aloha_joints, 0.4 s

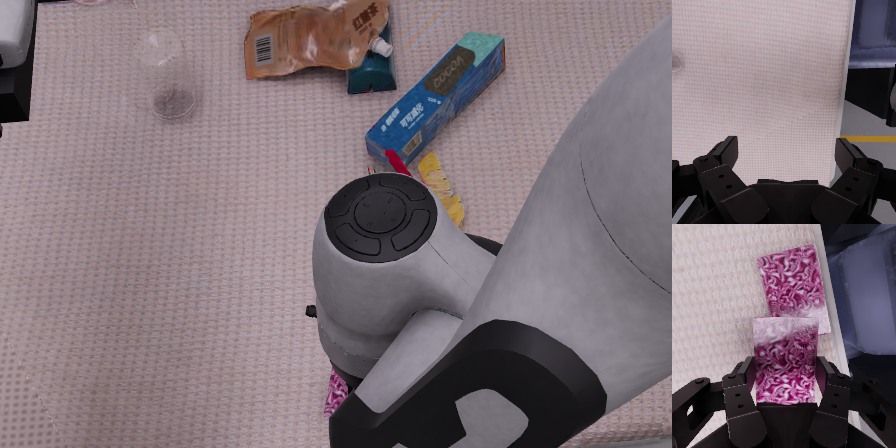R joints 18 3 25 -166 -4 166 108, 243 -16 46, -2 -1 -100, -96 29 2, 53. L joints 0 -41 0 -153 0 113 46, 334 255 322, 2 0 -100, -100 1 -2, 85. Camera 5 44 815, 48 -6 -87, -11 -99 0
[0.009, -0.722, 0.001, -2.671, 0.007, 1.972, 0.801, 1.00, 0.312, 0.048, 0.435, -2.890, -0.062, 2.906, 1.881, 0.62]

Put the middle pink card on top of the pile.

[0.009, -0.722, 0.001, -2.671, 0.007, 1.972, 0.801, 1.00, 0.265, 0.019, 0.422, -3.027, -0.036, 3.004, 1.561, 0.24]
